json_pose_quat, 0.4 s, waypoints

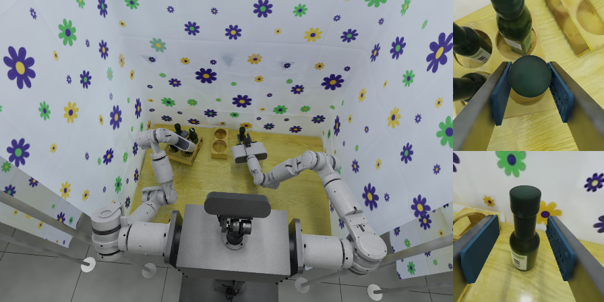R 616 -22 127, 91 23 -34, 25 -97 1, 45. L 543 263 138, 45 -17 -88, -44 -90 -5, 32. Camera -172 13 1298, 51 3 -86, 7 -100 0
{"right": {"position": [0.616, -0.022, 0.127], "rotation": [0.070, -0.811, -0.105, -0.572], "gripper": 0.045}, "left": {"position": [0.543, 0.263, 0.138], "rotation": [0.031, 0.943, -0.223, 0.244], "gripper": 0.032}}

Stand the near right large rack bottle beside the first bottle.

{"right": {"position": [0.607, -0.025, 0.126], "rotation": [0.070, -0.813, -0.098, -0.570]}, "left": {"position": [0.526, 0.252, 0.140], "rotation": [-0.083, 0.923, -0.249, 0.281], "gripper": 0.017}}
